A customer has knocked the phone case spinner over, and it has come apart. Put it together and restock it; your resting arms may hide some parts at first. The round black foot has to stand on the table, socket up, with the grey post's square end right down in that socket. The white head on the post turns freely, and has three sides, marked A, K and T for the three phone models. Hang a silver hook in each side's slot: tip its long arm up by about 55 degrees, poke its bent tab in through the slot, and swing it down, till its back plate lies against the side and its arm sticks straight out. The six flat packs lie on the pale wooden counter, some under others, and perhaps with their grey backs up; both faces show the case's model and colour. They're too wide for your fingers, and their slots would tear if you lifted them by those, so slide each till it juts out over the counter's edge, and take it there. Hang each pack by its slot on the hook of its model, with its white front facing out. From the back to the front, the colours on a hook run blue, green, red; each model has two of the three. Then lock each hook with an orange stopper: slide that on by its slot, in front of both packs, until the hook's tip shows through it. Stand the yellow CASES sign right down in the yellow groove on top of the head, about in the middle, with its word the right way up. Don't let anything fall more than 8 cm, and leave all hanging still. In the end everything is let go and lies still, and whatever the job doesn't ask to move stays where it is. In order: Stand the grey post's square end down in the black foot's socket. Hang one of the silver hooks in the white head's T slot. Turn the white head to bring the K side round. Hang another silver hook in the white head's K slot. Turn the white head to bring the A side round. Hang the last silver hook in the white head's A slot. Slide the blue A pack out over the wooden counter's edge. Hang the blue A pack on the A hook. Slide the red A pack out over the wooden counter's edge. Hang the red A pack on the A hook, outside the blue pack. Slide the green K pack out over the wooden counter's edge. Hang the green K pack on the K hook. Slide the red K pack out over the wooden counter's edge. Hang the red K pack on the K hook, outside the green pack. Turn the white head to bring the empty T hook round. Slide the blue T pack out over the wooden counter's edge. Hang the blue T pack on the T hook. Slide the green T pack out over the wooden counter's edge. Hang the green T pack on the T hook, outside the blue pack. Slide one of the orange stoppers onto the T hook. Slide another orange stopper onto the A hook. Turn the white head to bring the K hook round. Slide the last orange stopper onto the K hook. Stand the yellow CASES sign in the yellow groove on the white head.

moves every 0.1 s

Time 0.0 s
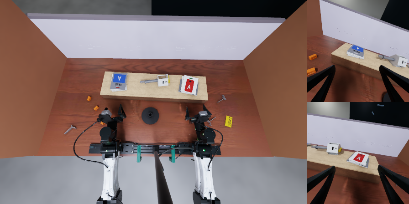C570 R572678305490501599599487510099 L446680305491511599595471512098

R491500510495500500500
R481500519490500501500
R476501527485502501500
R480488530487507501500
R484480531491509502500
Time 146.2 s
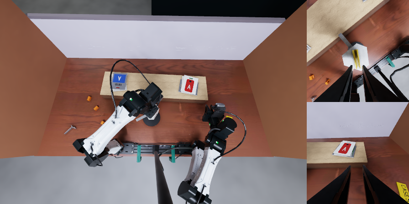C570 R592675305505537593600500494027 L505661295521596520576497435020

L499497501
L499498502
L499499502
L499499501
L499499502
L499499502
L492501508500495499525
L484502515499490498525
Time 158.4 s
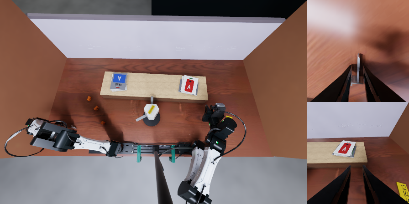C570 R592675305505537593600500494027 L355723273501600500424501564024

L501501500
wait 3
L501500500500501500476
L501500500500501500476
L501500500500500500494
hold
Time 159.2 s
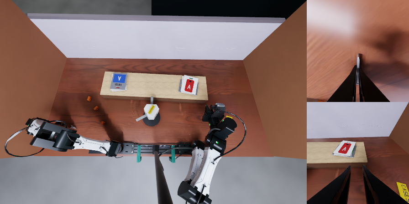C570 R592675305505537593600500494027 L355723273501600500424501564003

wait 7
L501493501
L501486501
L503475507500504501498
L502464513501507504498
L501459527502513509498
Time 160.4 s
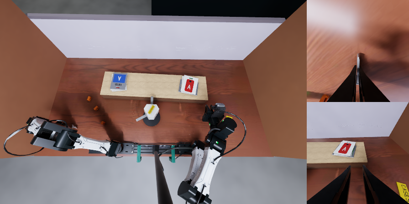C570 R592675305505537593600500494027 L358721274504600499426504567003

L502457536502519512498
L501466528502516510498
L505471527501517509498
L509473528501519509498
L508475522500516508498
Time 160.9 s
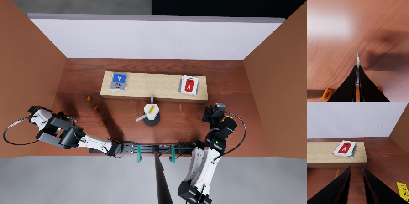C570 R592675305505537593600500494027 L361712287495600501442496581003

L513475526501518508498
L516477526500519509498
L514481521500517508498
L516479524501518508498
L518478524501520509498
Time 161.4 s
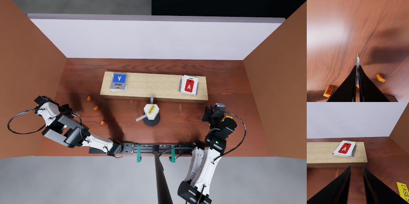C570 R592675305505537593600500494027 L367707298487599505461491592003

L516480520500517507498
L519479522501518508498
L521479522501519509498
L518480518501516508498
L521478519501518508498
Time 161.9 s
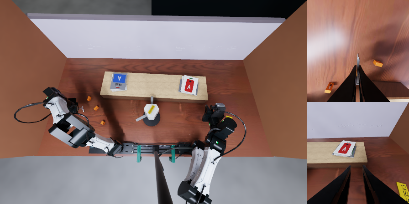C570 R592675305505537593600500494027 L376702308482598510484487598003

L523479520501519509498
L520482517501517508498
L522480518501518509498
L525479518501519509498
L522481514501517508498
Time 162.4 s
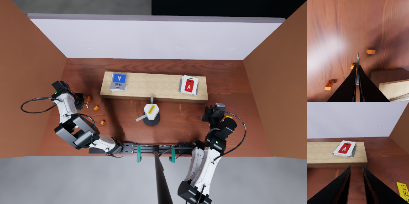C570 R592675305505537593600500494027 L385697317477596516508485599003

L522481514502517508498
L521482512502516508498
L523483512501516508498
L516485508501512507498
L512486505501510506498
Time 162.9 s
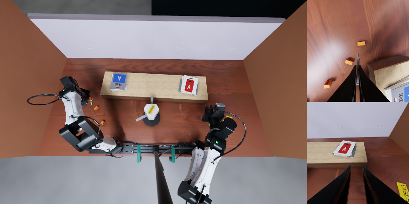C570 R592675305505537593600500494027 L394693323474594522526484595003

L511488503501509506498
L512487504502509506498
L511487503502508505498
L509488502501507505498
L509489502501507505498
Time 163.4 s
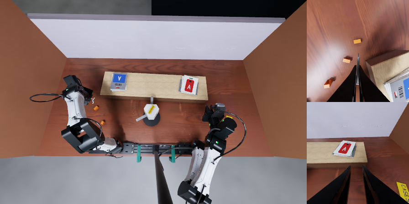C570 R592675305505537593600500494027 L398692325473593526535485592003

L509490502501507504498
L508489502502506504498
L507489502502505504498
L505490500502504504498
L503491499501503503498
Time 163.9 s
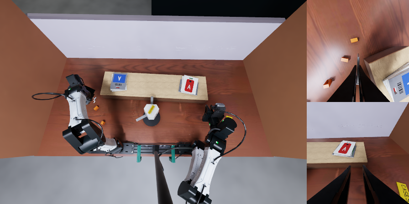C570 R592675305505537593600500494027 L400691326473592528540485590003

L501492498501502503498
L501492498501502503498
L501492498501502503498
L501492498501502503498
L501492498501502503498
L501492498501502502498
L501493499
L501496500
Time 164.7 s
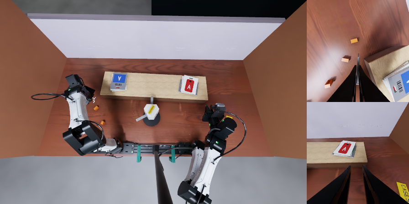C570 R592675305505537593600500494027 L400689326472592529541485590003

L501498500
L501498500
L501498500
L501498500
L500498500
L500498499
L500498499
L500498499
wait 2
L513494505501507503498
L526490511502514506498
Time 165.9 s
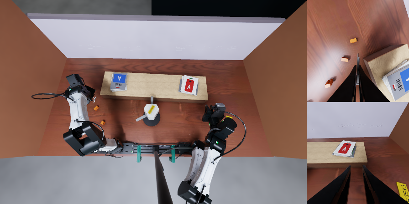C570 R592675305505537593600500494027 L403688327471591531546485588003

L525491510502513505498
L526490510502515506498
L529491510502516507498
L525493508502514506498
L527491508502515506498
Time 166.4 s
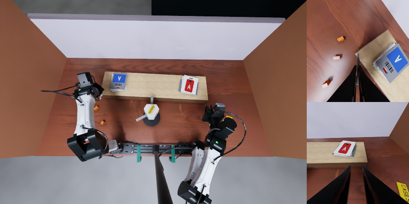C570 R592675305505537593600500494027 L415683331472587541564486575003

L529491507502517507498
L525494506502514506498
L527492505502515506498
L530492504503516507498
L526494504502514506498
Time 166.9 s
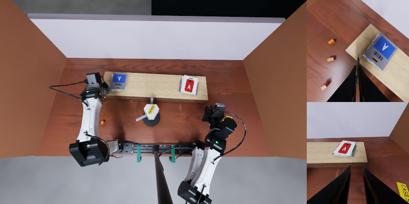C570 R592675305505537593600500494027 L428678333475583550580489558003

L527492503503515507498
L530492502503517508498
L526494501502514506498
L527493500503515506498
L530492500504516507498
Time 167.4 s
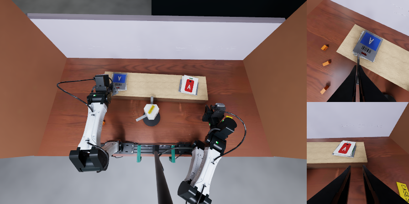C570 R592675305505537593600500494027 L441674333481578559592493539003

L526495499503514506498
L527493498504515507498
L530493496504516507498
L525495497503513506498
L526493496504514506498
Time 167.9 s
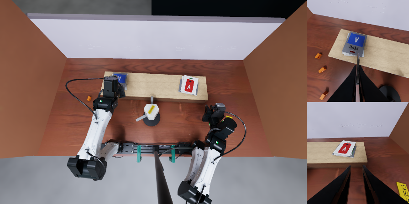C570 R592675305505537593600500494027 L453670332488573568598499518003

L530493494505516507498
L525496494504514506498
L526494493505514506498
L529494491506516507498
L524496493504513506498
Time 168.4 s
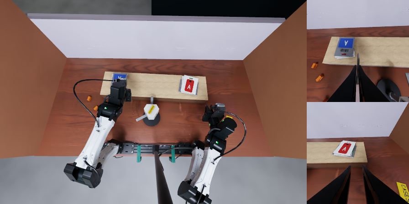C570 R592675305505537593600500494027 L466666328499566575600505497003

L524495490505514506498
L528494488506516507498
L523496490504513506498
L524494489506514506498
L527495486507516507498
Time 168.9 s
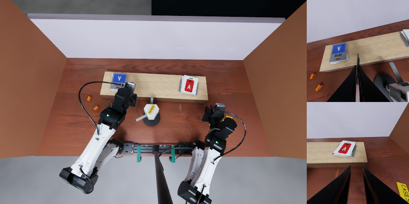C570 R592675305505537593600500494027 L477662322511560580596513477003

L522497488505513506498
L522496486506514506498
L526495484507515506498
L521498487505512505498
L521496485507513505498
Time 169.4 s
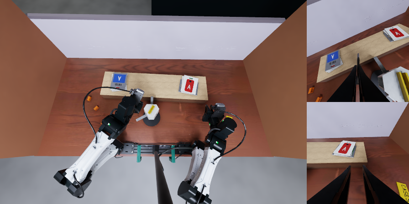C570 R592675305505537593600500494027 L487658314524552582589522460003

L523496481508516506498
L528494474510520506498
L528492472512520506498
L527494470512520507498
L525495470512520507498
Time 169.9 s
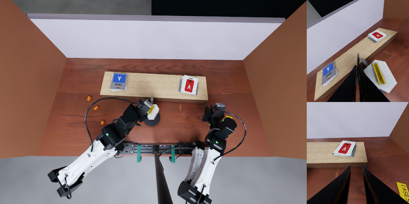C570 R592675305505537593600500494027 L498654302545541579573534441003

L523495469512519506498
L521495468513519505498
L519496467513519505498
L517496466514519505498
L522500473513516503498
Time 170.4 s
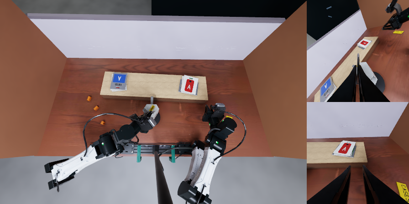C570 R592675305505537593600500494027 L506649286566527570554548431003

L526503480512512502498
L532516494508504501498
L535526504505498500498
L532532511502494501498
L527539511500491501498
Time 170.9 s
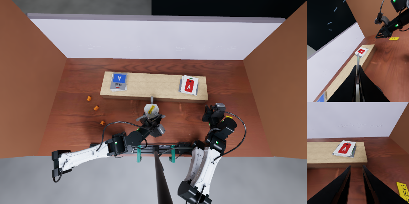C570 R592675305505537593600500494027 L519653283571514569553553434003

L524539510499490498498
L523544509499489497498
L514535508498491499498
L507538505497491499498
L503534503498491495498
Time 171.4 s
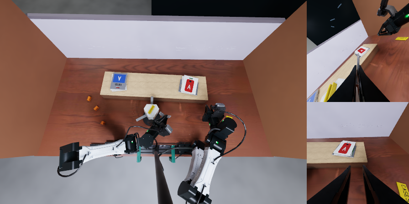C570 R592675305505537593600500494027 L528665285565508576563550440003

L504538502497491495498
L502539502497492498498
L500527502497494499498
L497522502498495499498
L496518501498495497498
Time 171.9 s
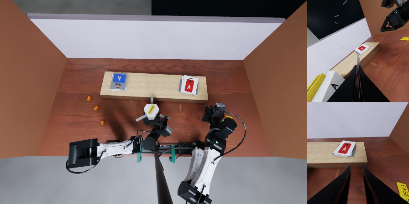C570 R592675305505537593600500494027 L528674286559505581571545445003

L497521500498496499498
L497521500498497500498
L496513502498498500498
L495508503
L495504504
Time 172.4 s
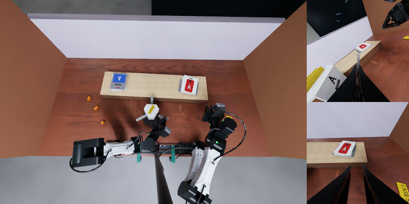C570 R592675305505537593600500494027 L526677286557505582572545448003

L495501504
L497502503
L499504502
L500506502
L500507502
L500507502
L500507502
L500506502
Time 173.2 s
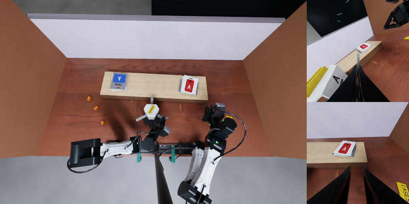C570 R592675305505537593600500494027 L525676286556505583573544448003

L500506502
L501505501
L501505500
L501505500
L501504500
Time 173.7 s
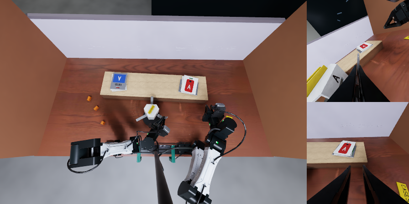C570 R592675305505537593600500494027 L525677286556505583573544448003

L501504500
L501504500
L501503500
L501503500
L501503500
L501503500
L501503500
L501503500
L501503500
L501503500
L501503500
L501502500
L501502500
L500501500
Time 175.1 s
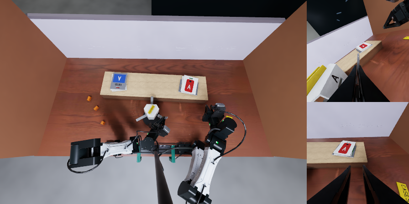C570 R592675305505537593600500494027 L525677286557506582573543447003

L498500500500500500498
L497498500
L496496500500500498498
L498495500
L499497500
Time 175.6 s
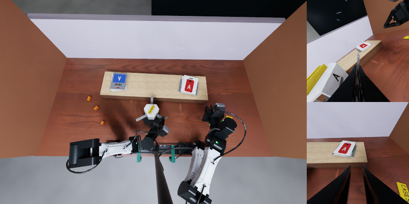C570 R592675305505537593600500494027 L524677286557506582573543447003

L499498500
L499498500
L500497500
L500496500
L500496500
L500496500
L500496500
L500496500
L500496500
L500497500
L500497500
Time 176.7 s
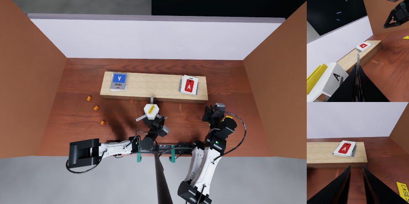C570 R592675305505537593600500494027 L524677286557506582573543447003

L500498500
L500498500
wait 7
L499498501
L498497501
L497496502
L497498502
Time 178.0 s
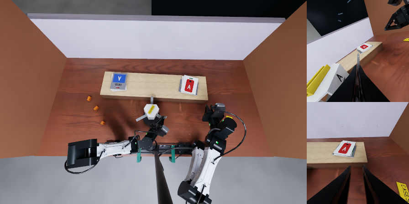C570 R592675305505537593600500494027 L523675287556504582574541447003

L497499502
L498498502501500501498
L497499502
L496500502502501502498
L495499502503501502498
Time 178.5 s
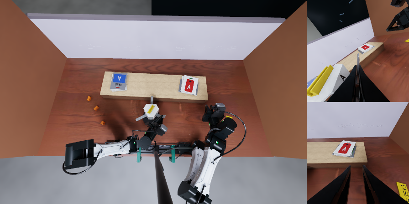C570 R592675305505537593600500494027 L522674288556503583575541448003

L496499502503501503498
L496499502503501503498
L496498502503501503498
L497498501503501503498
L499498501503500503498
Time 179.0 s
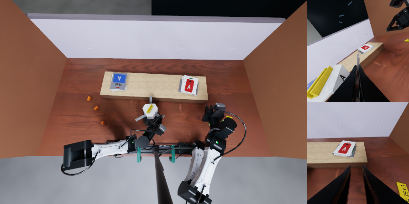C570 R592675305505537593600500494027 L521673288558502582574542447003

L499498501502500503498
L499498501502499502498
L499498501
L499498502
L499498502
L499498502
L499498502
L499498502
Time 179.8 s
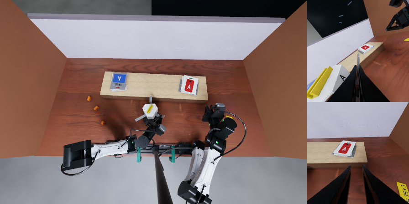C570 R592675305505537593600500494027 L520674288558502582573543447003

L499498501
L499498501
L499498501
L499498501
L499498501
L499498501
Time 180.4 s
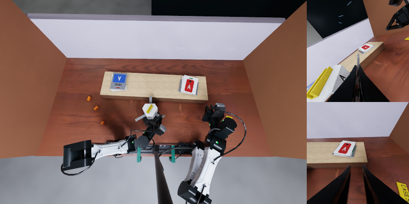C570 R592675305505537593600500494027 L520674288558502582573545447003

L499498501
L499498501
L500498501
L500498501
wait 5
L503500499
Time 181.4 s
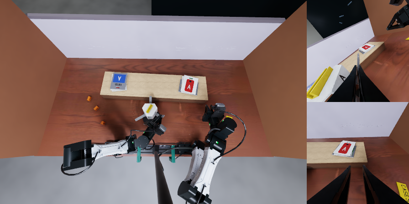C570 R592675305505537593600500494027 L520673288557502582573545448003

L504502498
L507504496
L509506494
L510509493
L512511491
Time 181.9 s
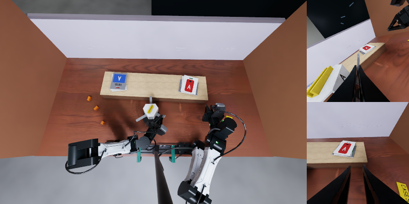C570 R592675305505537593600500494027 L522674288555500583575544450003

L514512491498502502498
L514511491498502502498
L514510491
L514509491
L512508492
